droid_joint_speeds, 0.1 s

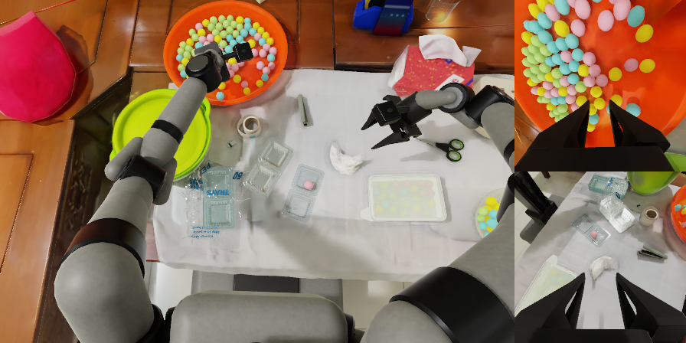R joints -65 47 -88 -52 37 -46 -75, 402 -236 146, -28 61 -74, 91 42 0, 49. L joints -34 9 -29 -62 -41 36 -54, 628 153 54, 36 -5 -93, -88 -34 -32, 32. Camera 86 -13 907, 28 5 -96, 4 -100 -4

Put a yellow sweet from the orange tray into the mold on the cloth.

[0.00, 0.00, 0.00, 0.00, 0.00, 0.00, 0.00, 0.44, -0.01, -0.04, 0.03, 0.08, -0.02, -0.04, -0.01, 0.64]
